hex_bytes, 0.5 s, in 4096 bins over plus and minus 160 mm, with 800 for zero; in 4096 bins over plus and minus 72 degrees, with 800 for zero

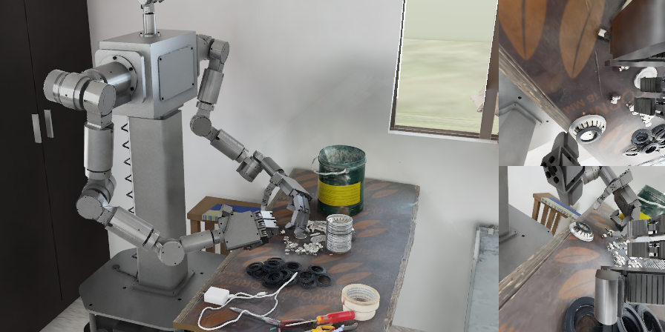R -3 824 1678, 1 53 85, -97 -19 13, 78, tips -59 -49 146, -82 -137 145, -58 -158 143, -5 -90 64. L 100 876 1884, -63 71 -30, 74 44 -52, 100, tips -59 61 142, -82 170 130, -64 203 126, -11 105 33. Camera 926, 0 34 94, 100 0 0

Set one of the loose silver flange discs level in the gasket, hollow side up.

80080080080080080058A80080080080080080080080080080080080083476F8298008008003A98008008008008008007F980D7FC800800800
